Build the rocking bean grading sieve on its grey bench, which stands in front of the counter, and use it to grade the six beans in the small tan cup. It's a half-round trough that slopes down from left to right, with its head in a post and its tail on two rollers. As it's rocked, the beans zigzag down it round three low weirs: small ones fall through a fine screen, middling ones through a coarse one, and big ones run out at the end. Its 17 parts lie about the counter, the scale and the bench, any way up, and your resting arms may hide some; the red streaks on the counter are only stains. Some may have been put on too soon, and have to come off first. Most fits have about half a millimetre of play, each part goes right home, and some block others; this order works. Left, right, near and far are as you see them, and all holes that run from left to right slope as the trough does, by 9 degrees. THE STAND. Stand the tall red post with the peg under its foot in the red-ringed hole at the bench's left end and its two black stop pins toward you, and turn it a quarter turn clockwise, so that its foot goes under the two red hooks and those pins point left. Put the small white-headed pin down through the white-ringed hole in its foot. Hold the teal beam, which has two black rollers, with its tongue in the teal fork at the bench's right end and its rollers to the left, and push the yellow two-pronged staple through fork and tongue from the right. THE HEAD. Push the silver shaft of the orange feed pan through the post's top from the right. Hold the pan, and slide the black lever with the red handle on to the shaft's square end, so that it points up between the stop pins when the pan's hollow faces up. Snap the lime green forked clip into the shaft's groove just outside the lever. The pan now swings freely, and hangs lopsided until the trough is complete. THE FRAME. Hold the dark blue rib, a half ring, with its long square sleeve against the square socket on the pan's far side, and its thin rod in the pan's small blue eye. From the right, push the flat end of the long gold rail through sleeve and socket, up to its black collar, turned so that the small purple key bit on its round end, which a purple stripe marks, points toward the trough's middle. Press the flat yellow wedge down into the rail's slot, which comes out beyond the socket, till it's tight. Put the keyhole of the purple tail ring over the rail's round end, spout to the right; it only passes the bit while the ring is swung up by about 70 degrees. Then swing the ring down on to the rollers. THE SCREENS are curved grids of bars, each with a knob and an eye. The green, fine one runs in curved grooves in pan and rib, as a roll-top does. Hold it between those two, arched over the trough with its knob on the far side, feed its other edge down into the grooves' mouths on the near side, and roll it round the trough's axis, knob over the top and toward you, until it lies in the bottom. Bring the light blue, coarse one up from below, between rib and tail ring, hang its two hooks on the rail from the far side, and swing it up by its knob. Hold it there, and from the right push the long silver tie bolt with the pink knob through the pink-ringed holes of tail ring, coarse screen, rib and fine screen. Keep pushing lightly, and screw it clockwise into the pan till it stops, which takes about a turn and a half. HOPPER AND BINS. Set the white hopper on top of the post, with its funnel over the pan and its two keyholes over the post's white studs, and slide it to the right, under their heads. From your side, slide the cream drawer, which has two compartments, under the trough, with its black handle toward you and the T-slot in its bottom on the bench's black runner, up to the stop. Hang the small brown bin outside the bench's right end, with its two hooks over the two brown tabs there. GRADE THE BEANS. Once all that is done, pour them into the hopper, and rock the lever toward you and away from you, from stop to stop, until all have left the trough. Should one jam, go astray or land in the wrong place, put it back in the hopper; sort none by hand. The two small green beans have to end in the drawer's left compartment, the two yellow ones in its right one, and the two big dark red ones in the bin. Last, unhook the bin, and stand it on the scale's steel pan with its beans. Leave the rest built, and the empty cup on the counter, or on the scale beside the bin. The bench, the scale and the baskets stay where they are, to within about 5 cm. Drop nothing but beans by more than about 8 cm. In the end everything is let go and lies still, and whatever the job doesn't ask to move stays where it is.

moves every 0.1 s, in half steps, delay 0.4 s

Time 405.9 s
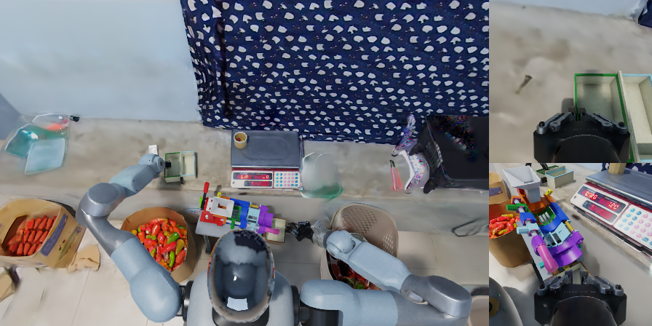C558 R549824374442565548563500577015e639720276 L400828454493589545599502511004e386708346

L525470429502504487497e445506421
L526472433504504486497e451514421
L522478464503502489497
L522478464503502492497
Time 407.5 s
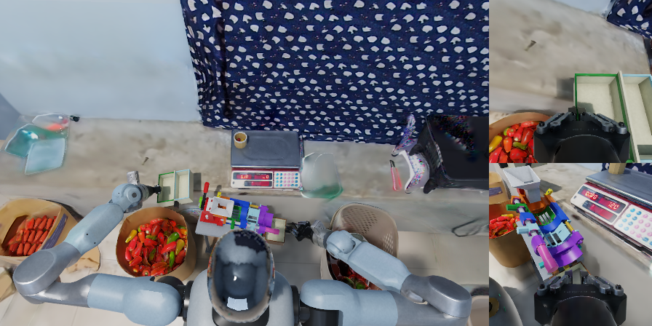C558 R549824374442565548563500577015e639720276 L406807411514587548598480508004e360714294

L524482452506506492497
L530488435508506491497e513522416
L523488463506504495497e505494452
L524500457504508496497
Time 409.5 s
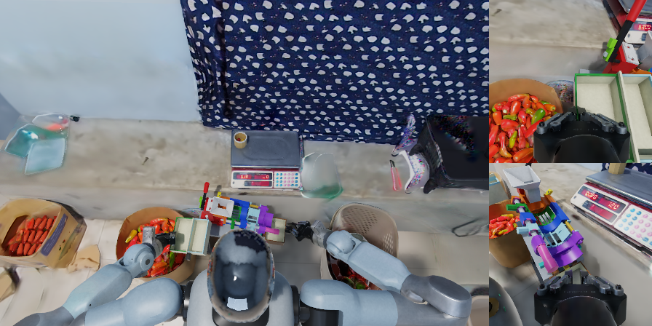C558 R549824374442565548563500577015e639720276 L427819362516583553599489487004e364717258

L545562481494502508497
L543564491
L534564493
L544556493
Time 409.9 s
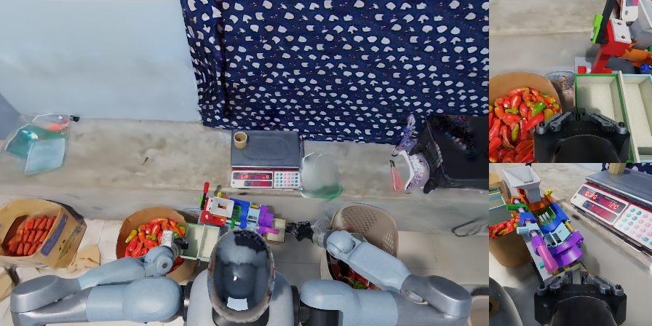C558 R549824374442565548563500577015e639720276 L436827358507587549599500485004e360718284

L557548495
L564538496e544562576
L565528498e543564560
L572520497
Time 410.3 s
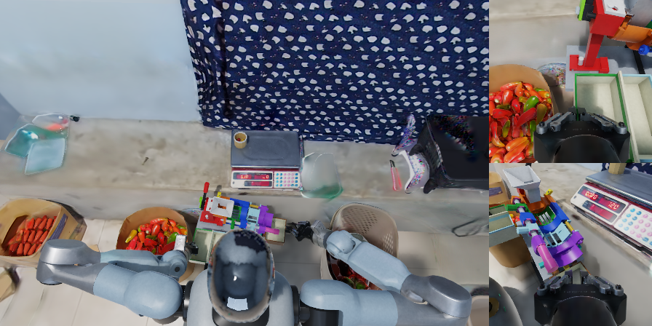C558 R549824374442565548563500577015e639720276 L444839356505588547599502485004e365723312

L574512498
L547508498
L537506502
L535506503
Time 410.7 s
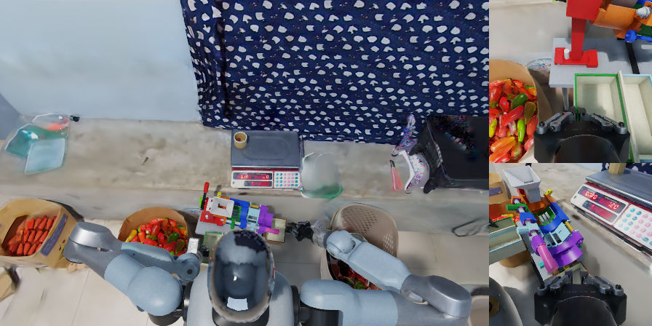C558 R549824374442565548563500577015e639720276 L455846355505588547599503485004e374734328

L541502504
L532502503e521526511
L527502503e515522508
L524502503
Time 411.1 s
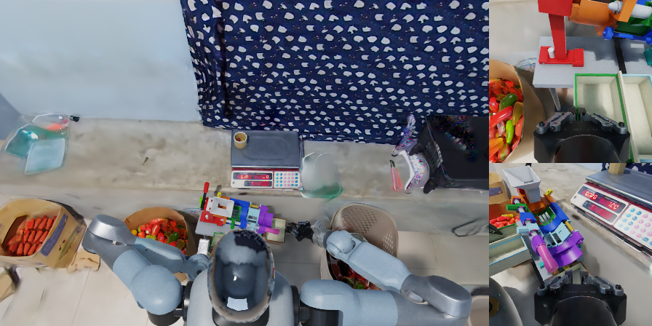C558 R549824374442565548563500577015e639720276 L464848355505588547599503485004e382741337

L523500501
L521500503
L521500503
L518500502
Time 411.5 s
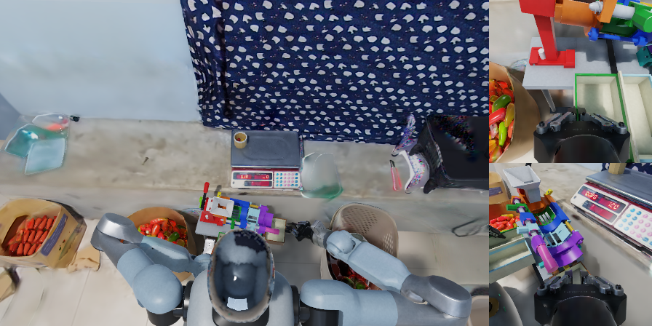C558 R549824374442565548563500577015e639720276 L469849355505588547599503484004e386745340

L514500501
L508500500
L507498502
L507498502
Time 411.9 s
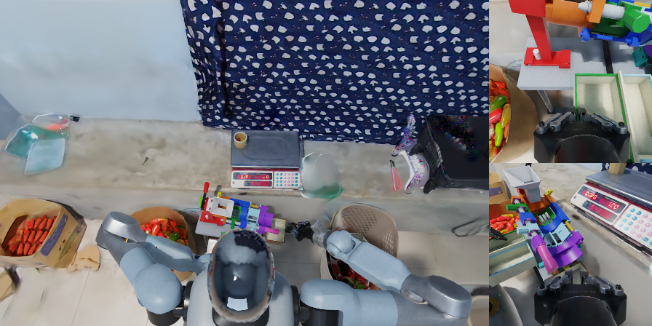C558 R549824374442565548563500577015e639720276 L472849355505588547599503484004e388747341

L507498502
L504498502
hold
hold
L503506503
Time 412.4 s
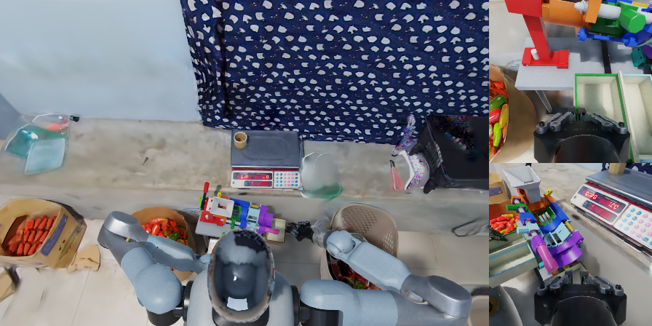C558 R549824374442565548563500577015e639720276 L473849355505588547599502484004e389748342

L504510504
L503510503
L501506504501502499497
L503504506
L500504508
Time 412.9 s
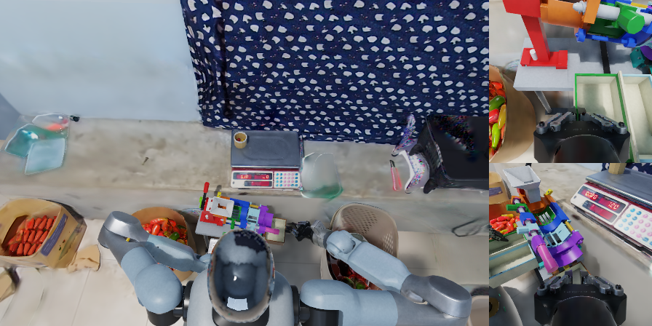C558 R549824374442565548563500577015e639720276 L474850356506588547599502484004e390748342

L498502510
L501500513
L501498513
L501498516
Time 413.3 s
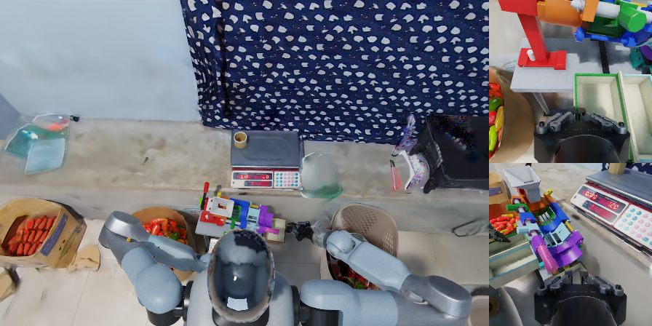C558 R549824374442565548563500577015e639720276 L475851357507588547599501484004e390748342

L500500500
L500500500500500500497
hold
hold
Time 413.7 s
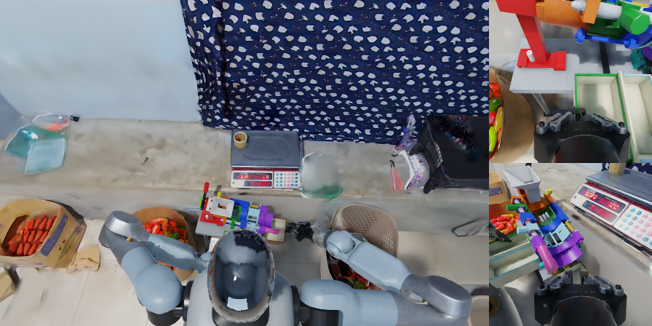C558 R549824374442565548563500577015e639720276 L475851358507588547599501484004e390748342

hold
hold
L496500498
L493498495
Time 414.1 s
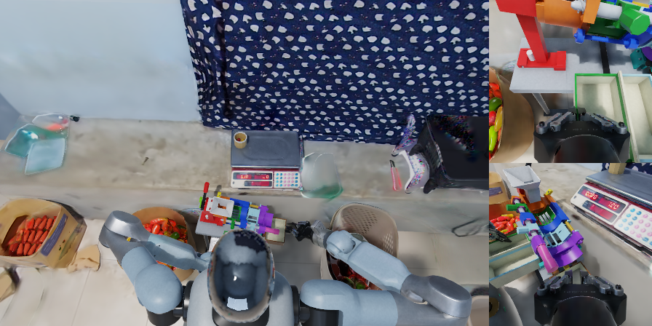C558 R549824374442565548563500577015e639720276 L475851358507588546599501484004e390748343

L495498497
hold
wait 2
L500500503
L498500507
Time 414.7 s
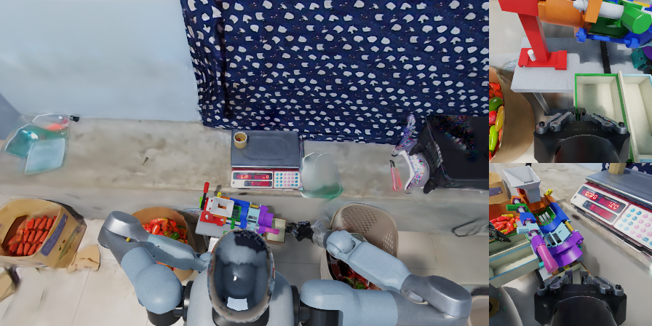C558 R549824374442565548563500577015e639720276 L474851357507588546599501484004e390748342

L500500508
L499500511
L501500513
L502500514
L502500517
L502500517
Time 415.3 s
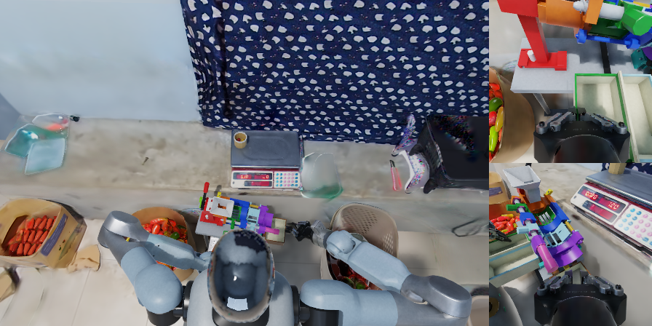C558 R549824374442565548563500577015e639720276 L474851358507588546599501483004e389747342

L502500517
L502500517
L502500514
L502500514
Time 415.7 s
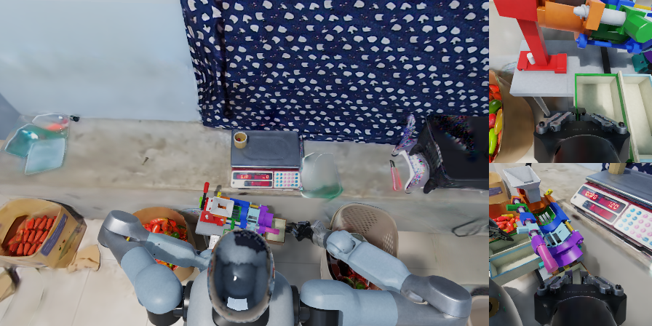C558 R549824374442565548563500577015e639720276 L475851360507588546599501483004e390747343

L502500517
L501500516
L502500514
L502500517e509494510
